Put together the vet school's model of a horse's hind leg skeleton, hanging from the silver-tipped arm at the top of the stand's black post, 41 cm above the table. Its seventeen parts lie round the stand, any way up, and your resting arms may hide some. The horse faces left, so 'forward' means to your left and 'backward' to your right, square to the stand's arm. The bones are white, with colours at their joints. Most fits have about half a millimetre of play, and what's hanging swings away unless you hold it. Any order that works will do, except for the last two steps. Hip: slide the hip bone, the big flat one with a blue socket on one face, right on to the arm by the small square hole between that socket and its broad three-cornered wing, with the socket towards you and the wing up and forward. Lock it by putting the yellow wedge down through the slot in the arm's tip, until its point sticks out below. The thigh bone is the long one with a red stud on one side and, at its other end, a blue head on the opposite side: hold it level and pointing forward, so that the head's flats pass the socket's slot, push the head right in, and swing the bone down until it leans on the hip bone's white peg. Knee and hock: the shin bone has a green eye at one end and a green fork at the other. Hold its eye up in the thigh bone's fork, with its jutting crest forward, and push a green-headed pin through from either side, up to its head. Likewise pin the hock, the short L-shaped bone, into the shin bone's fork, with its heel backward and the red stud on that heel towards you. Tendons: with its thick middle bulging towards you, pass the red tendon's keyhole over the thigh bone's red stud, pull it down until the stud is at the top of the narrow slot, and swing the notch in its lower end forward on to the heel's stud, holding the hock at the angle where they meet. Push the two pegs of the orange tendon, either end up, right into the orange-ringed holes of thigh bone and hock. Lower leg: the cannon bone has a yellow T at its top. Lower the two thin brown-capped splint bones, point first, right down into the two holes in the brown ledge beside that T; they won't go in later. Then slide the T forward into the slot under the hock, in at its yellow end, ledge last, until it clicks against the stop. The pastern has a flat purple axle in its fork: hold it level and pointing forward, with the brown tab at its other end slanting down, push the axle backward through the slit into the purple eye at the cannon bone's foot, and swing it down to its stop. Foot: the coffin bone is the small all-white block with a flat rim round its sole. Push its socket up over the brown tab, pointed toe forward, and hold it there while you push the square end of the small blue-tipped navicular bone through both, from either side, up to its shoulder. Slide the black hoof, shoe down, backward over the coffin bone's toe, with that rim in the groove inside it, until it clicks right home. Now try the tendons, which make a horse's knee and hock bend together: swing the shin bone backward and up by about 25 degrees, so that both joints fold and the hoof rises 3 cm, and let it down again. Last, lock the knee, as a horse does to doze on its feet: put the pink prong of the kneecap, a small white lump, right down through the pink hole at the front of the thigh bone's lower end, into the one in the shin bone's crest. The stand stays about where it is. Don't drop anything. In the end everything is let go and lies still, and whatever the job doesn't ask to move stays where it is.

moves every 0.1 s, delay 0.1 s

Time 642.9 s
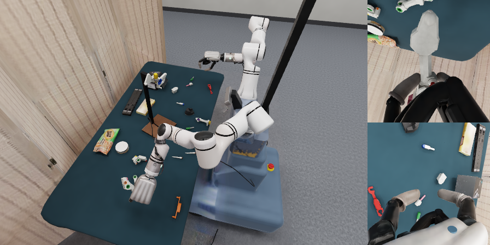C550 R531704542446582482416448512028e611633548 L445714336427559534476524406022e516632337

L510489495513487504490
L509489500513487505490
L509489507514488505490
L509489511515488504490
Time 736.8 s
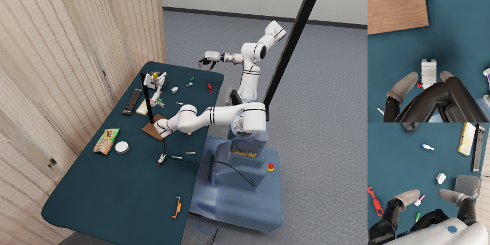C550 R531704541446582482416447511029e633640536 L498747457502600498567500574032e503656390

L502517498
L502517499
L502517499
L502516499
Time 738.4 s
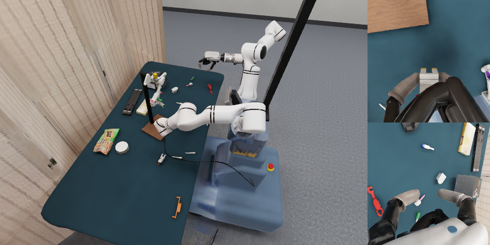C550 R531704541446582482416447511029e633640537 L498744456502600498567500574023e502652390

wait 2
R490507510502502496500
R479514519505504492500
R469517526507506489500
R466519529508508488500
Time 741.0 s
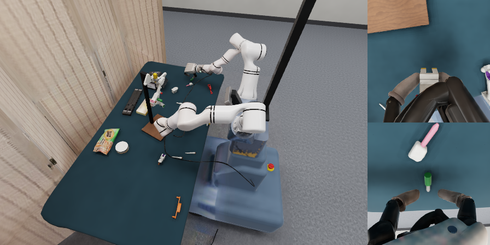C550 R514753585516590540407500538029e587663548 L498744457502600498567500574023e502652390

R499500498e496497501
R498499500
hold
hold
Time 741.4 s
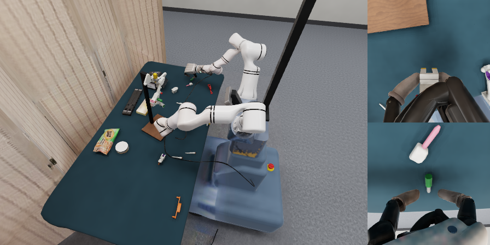C550 R515753585516590540407500538029e586663548 L498744457502600498567500574023e502652390

R499500499
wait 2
R500506501
R501512503
R502516503
R502517503
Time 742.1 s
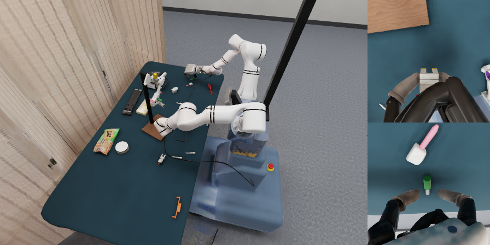C550 R514756586516590540407499538029e586665547 L498744457502600498567500574023e502652390

R503516504
R504515504
R503509503500499499488
R503504501500499499488
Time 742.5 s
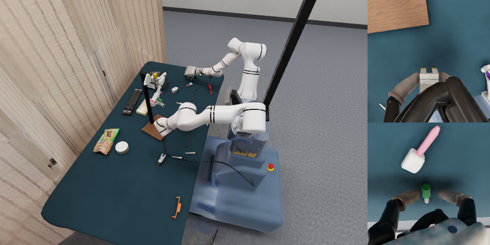C550 R515761587516591540407500537028e585669545 L498744457502600498567500574023e502651390

R502501500500500500495
R502500501
R502500501
hold
hold
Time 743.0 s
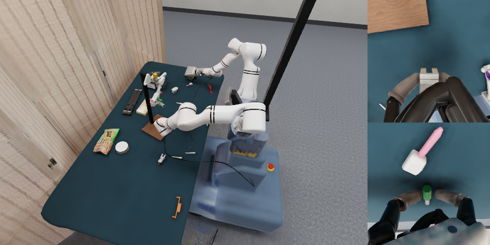C550 R515762587516591540407500537020e585669545 L498744457502600498567500574023e502651390

R501501500
R500503500
R500503500500500500482
R500501500500500500482
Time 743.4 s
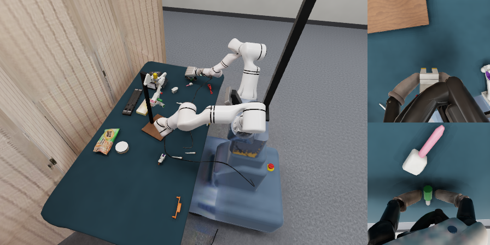C550 R515762588516590540407500537016e585670545 L498744457502600498567500574023e502651390

R499500499500500500493
R500500499500500500493
R500500499500500500493
R500494500
R500488500
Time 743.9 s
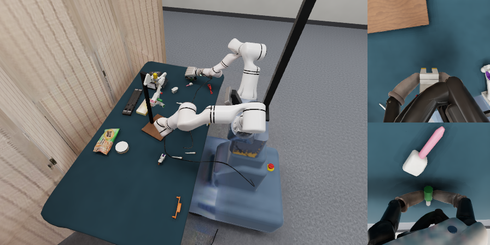C550 R515762587516590540407500537012e585670545 L498744457502600498567500574023e502651390

R500471502
R501458503
R500470505
R502489505
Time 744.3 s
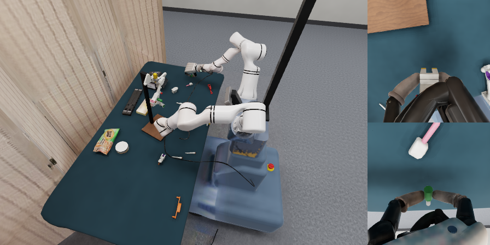C550 R515751587515590540407500537012e587662549 L498744457502600498567500574023e502651390

hold
hold
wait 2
R508489491497498503494
R516477482495496506494
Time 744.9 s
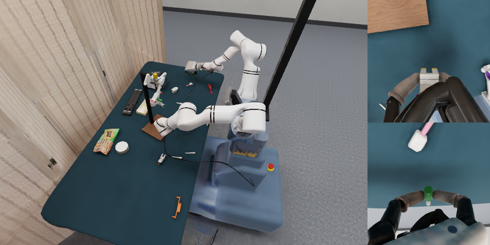C550 R516749586515591539407499537012e589658549 L498744457502600498567500574023e502651390

R523465478494494509494
R525459474493493511494
R526457473493492511494
R525457472493492512494
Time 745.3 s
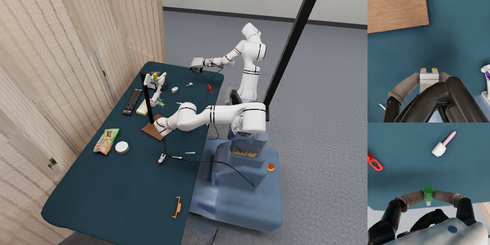C550 R524736575499596528405490530012e606647549 L498744457502600498567500574023e502651390

R522456472493492512494
R520455471493491511494e534461481
R515453471493491512494e523460482
R512453471493491512494
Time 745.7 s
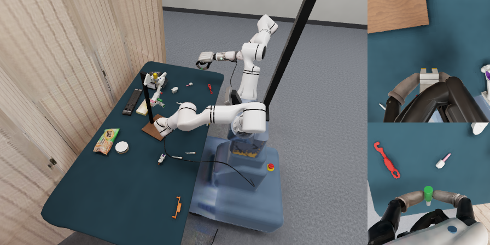C550 R532718563478597513406476523012e622633543 L498744457502600498567500574023e502651390

R506452472493490513494
R502452472493490513494
R497452472493491513494
R494451472492491514494
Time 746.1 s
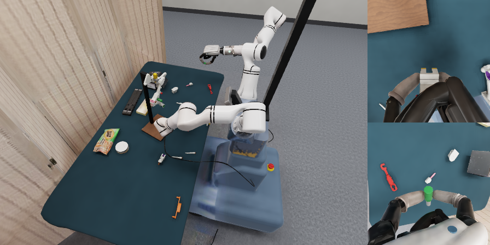C550 R534699551460591496410461516012e626620537 L498744457502600498567500574023e502651390

R493457476493492513494
R494464480495493510494
R496480489497496506494
R498493496
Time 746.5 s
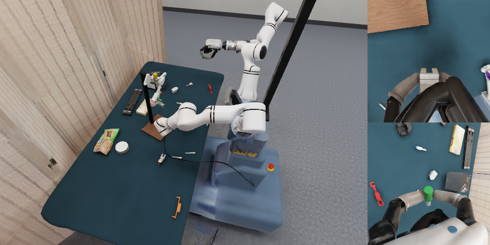C550 R532683542447583482415448512012e625615535 L498744457502600498567500574023e502651390

hold
hold
hold
R493503485503496502494 L498498492499496497490
R485507472506493504494 L495495483499491494490
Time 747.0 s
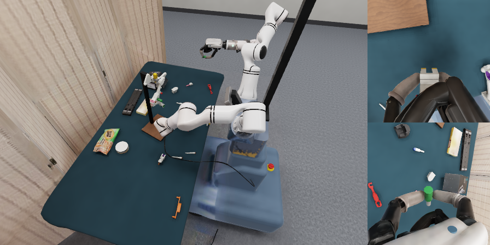C550 R531682541446582483416447511012e626616535 L498744456503600498567500575023e502651389

R478511457508489505494 L491494475500487491490
R475513452509488506494 L489494472500485489490
R474513448508487506494 L489494472500484488490
R474513449508488506494 L490493473500484488490
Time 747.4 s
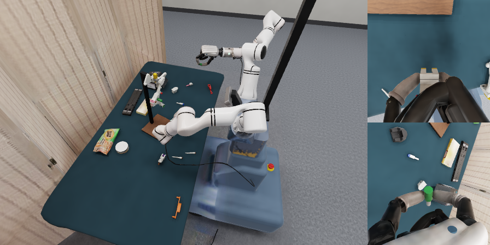C550 R523687525442580486420441491012e626629540 L495741447516599499552492585023e501650381

R474512449509487507494 L490494475500485489490
R474513448509487507494 L490494477500485489490
R474513449509487506494 L491494481500485488490
R474513449509487506494 L491494483500485488490
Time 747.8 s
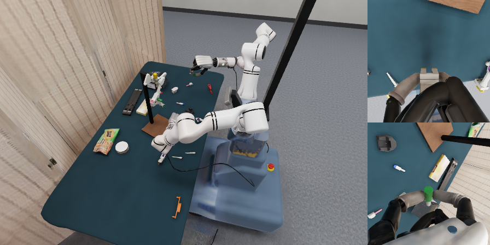C550 R512693505437577487429437469012e621648544 L491739438532595504530485594023e501649372

R474513450510488506494 L491495486501486488490
R475514448509488506494 L491496488501486487490
R475513448509487506494e457534500 L490497491501486488490
R475513449510487506494e453529498 L490497494501486488490
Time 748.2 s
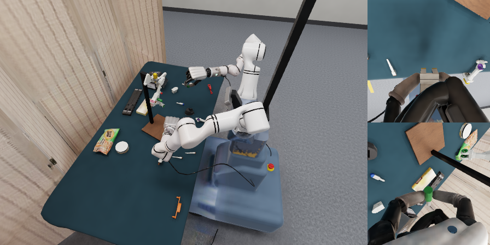C550 R502698486433573487441437449012e609665545 L488736433547587514508481598023e502649367

R478511455508488505494 L491497498502486488490
R481510461507490505494 L491497502502486488490
R489505478505495503494 L491498505502486487490
R497501491 L491498507502486487490
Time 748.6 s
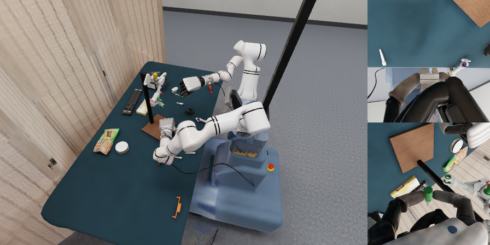C550 R494703471430570486453440435012e594673544 L485735433557578524488479597023e503650364

L492498511503487487490
L493499513503487487490
L492499516503487487490
L492499518503487487490
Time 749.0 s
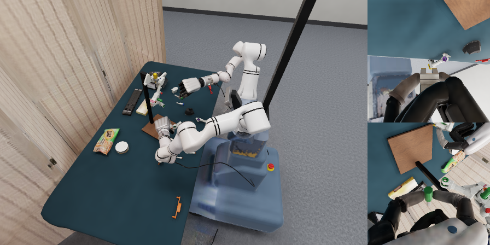C550 R493703468430570486455441433012e593674543 L480734437565564541463480591023e503651364

L492499521503487487490
L492498523504487487490
L492498524504487487490
L492497525504487486490
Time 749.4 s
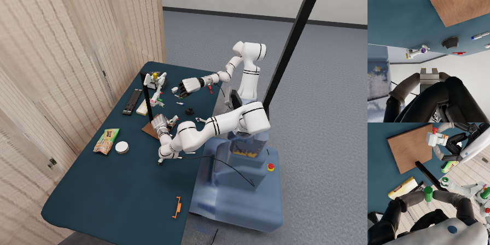C550 R493703468430570486455441433012e593674543 L477733446567549556443484581023e503653366

L491497527505487486490
L490496527505487487490
L491496526505488487490
L490494526506488487490
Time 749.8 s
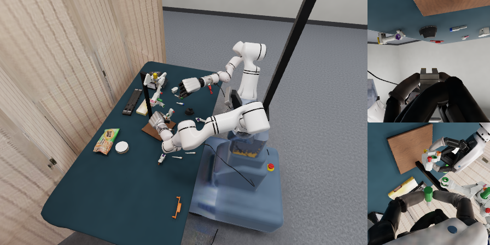C550 R493703468430570486455441433012e593674543 L472731456562533571427492568023e502655369

L491495523505489488490
L492495519504490489490
L495491508502495494490
L497486499
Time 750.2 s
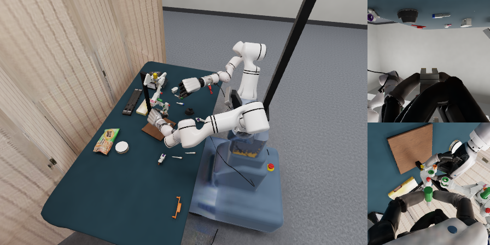C550 R493703468430570486455441433012e593674543 L468729464555519581418499557023e502656372

L497487496
L498491498
L499497499
hold
